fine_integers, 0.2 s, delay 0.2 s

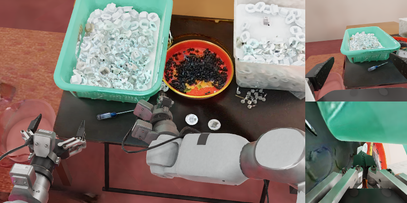R 733 -27 3, 91 0 -42, 39 -34 85, 3. L 546 211 170, 96 -14 -25, -14 -99 0, 100. Camera 12 -14 1095, 53 1 -85, 2 -100 0
73289,-2675,278,18229,12768,11669,274,54616,21144,16999,24130,-1751,18660,10040

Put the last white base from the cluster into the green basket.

70455,-2803,1516,18273,12750,11645,0,54616,21144,16999,24130,-1751,18660,10040
